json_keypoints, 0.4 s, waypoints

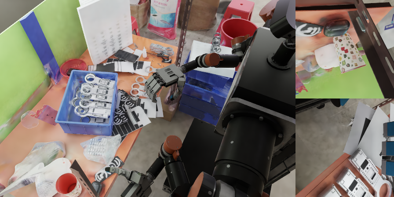R 385 -76 56, 0 13 -99, -91 -41 -5, 68, tips -100 -54 143, -119 -139 144, -90 -154 141, -63 -170 138. L 386 485 148, 94 2 -33, -13 95 -30, 144, tips -105 35 147, -157 204 127, -127 222 126, -95 234 127. Camera 128 617 1039, 28 -53 -80, -88 -47 0
{"right": {"points": [385.3, -91.3, 175.1, 424.7, -58.0, 58.2, 344.7, -93.9, 54.0], "thumb": [-100.2, -54.1, 142.6], "index": [-118.6, -139.5, 144.2], "middle": [-89.8, -153.5, 141.1], "ring": [-62.7, -169.9, 138.0]}, "left": {"points": [272.7, 482.6, 188.1, 375.2, 563.0, 123.5, 396.3, 407.5, 172.6], "thumb": [-104.6, 35.3, 147.1], "index": [-156.8, 204.5, 127.2], "middle": [-127.0, 221.8, 126.3], "ring": [-94.5, 234.4, 126.7]}}

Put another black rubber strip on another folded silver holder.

{"right": {"points": [429.1, -129.1, 175.6, 468.2, -94.3, 58.6, 385.8, -129.8, 55.1], "thumb": [-100.0, -54.2, 142.5], "index": [-118.3, -139.1, 144.2], "middle": [-90.0, -153.8, 141.1], "ring": [-62.4, -169.4, 137.9]}, "left": {"thumb": [-104.5, 35.5, 147.1], "index": [-157.1, 204.9, 126.9]}}
